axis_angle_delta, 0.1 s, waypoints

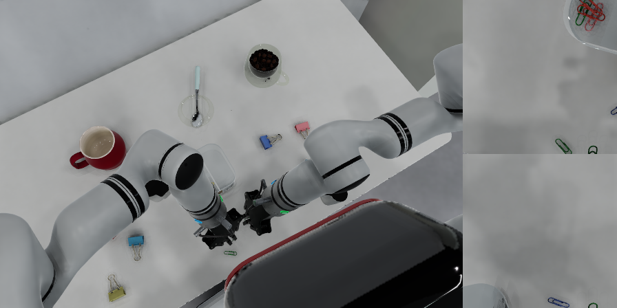R 193 -40 62, 10 33 -94, -96 29 0, 6. L 181 13 63, -34 -7 -94, 19 -98 0, 6. Camera 124 46 806, 27 -18 -95, -55 -83 0

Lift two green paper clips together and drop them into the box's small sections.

right position: 3.7 0.8 0.0; rotation: -0.02 -0.01 1.00 5.7; gripper: 0.0
left position: 3.2 0.6 0.0; rotation: 0.00 0.00 1.00 11.5; gripper: 0.0
